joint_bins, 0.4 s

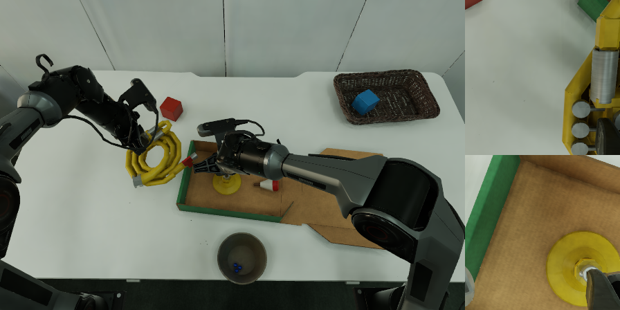R joints 54 119 -83 -24 44 55, 328 27 111, 37 9 -92, 23 -97 0, 19. L joints -4 101 -74 -15 58 57, 367 231 174, 13 -23 -97, -81 -59 3, 14. Camera -1 17 750, 49 -1 -87, -2 -100 0

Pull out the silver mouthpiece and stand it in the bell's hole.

128 128 134 127 120 131 19 138 126 131 126 127 139 0
